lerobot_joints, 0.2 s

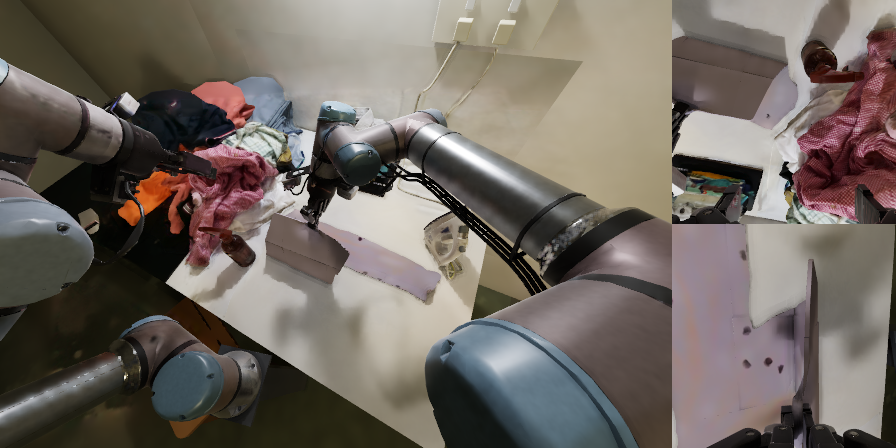R joints 121 -63 77 -95 -67 -40, 421 188 198, -32 27 -91, -87 29 39, 9. L joints 71 -126 112 -103 -82 -15, 379 396 424, 49 -1 -87, 2 100 0, 88. Camera 84 1 757, 51 18 -84, 19 -98 -10
{"right_j1.pos": 121.3, "right_j2.pos": -62.7, "right_j3.pos": 76.7, "right_j4.pos": -94.8, "right_j5.pos": -66.9, "right_j6.pos": -40.1, "right_grip.pos": 11, "left_j1.pos": 71.2, "left_j2.pos": -126.0, "left_j3.pos": 111.9, "left_j4.pos": -103.4, "left_j5.pos": -81.6, "left_j6.pos": -15.1, "left_grip.pos": 100}

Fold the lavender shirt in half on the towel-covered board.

{"right_j1.pos": 119.8, "right_j2.pos": -59.8, "right_j3.pos": 73.9, "right_j4.pos": -92.6, "right_j5.pos": -66.4, "right_j6.pos": -41.2, "right_grip.pos": 0, "left_j1.pos": 71.2, "left_j2.pos": -126.0, "left_j3.pos": 111.9, "left_j4.pos": -103.4, "left_j5.pos": -81.6, "left_j6.pos": -15.1, "left_grip.pos": 100}
